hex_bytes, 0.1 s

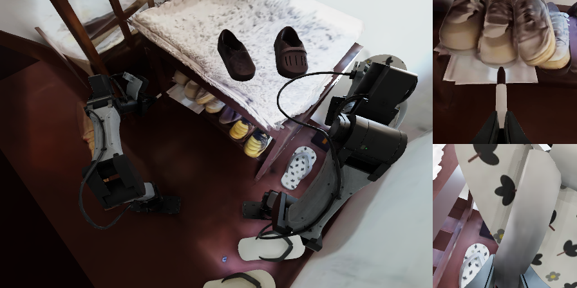R 344 380 304, 56 53 64, 83 -32 -46, 16. L -233 601 515, 59 48 65, 77 -9 -63, 7. Camera 871, 2 88 47, 100 -2 0

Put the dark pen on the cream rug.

7F67FF8098077F9800FFF8198097EE80180C7FCF94
